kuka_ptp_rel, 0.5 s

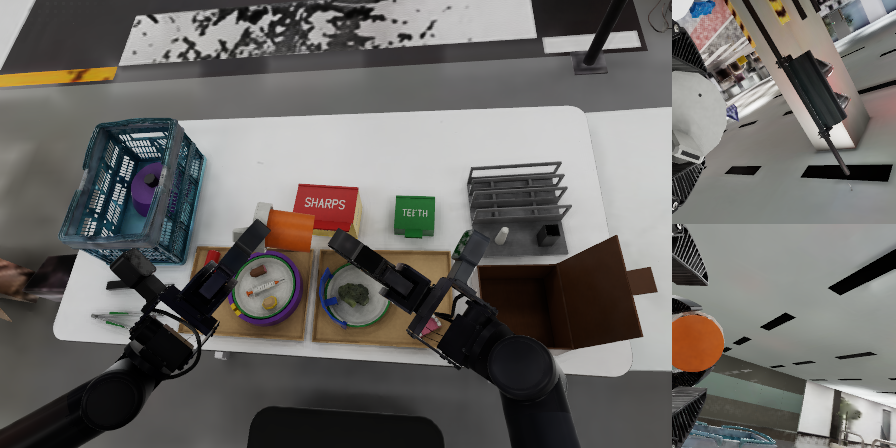R joints 13 -25 -1 -102 -92 47 42, 374 -97 306, 50 80 33, 32 18 -93, 84. L joints -1 42 -51 -114 84 -21 -21, 389 -7 327, 66 -69 29, -55 -18 82, 72. Camera 143 -205 858, 41 16 -90, 4 -99 -16

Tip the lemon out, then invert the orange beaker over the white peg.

R: PTP_REL {A1 -0.12, A2 0.74, A3 0.48, A4 0.15, A5 0.18, A6 -0.31, A7 0.31}
L: PTP_REL {A1 0.53, A2 0.17, A3 0.30, A4 -0.54, A5 1.08, A6 -0.23, A7 -0.56}
L: GRIP(54.8)
